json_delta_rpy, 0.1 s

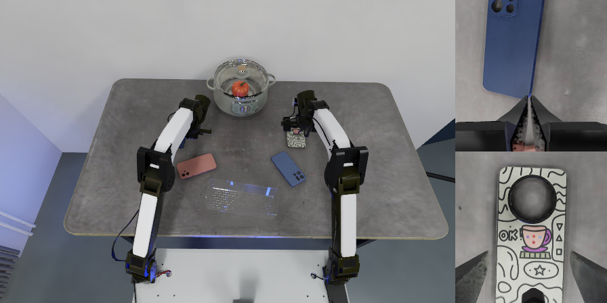R 552 -249 49, 34 -1 -94, -2 -100 0, 74. L 497 213 66, 19 32 -93, 4 -95 -32, 0. Camera -89 50 925, 52 0 -86, 0 -100 1

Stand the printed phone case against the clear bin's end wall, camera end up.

{"right": {"position": {"x": 1.9, "y": -0.5, "z": -4.9}, "grip": 1.00}}
